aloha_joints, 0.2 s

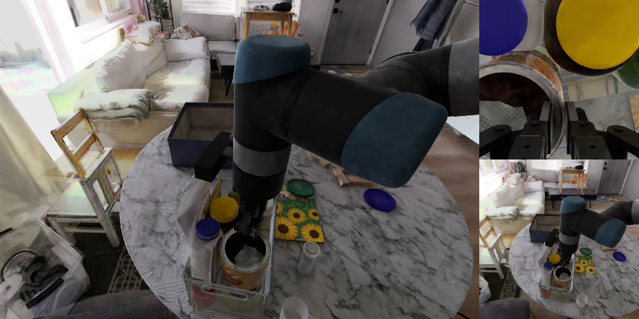R joints -172 -76 104 -118 -90 -23, 526 208 167, 0 0 -100, 51 -86 0, 9. Camera 349 394 518, 60 -51 -62, -63 -78 3
[-3.004, -1.331, 1.813, -2.057, -1.570, -0.402, 0.11]

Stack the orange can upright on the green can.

[-3.003, -1.312, 1.839, -2.101, -1.570, -0.402, 0.00]
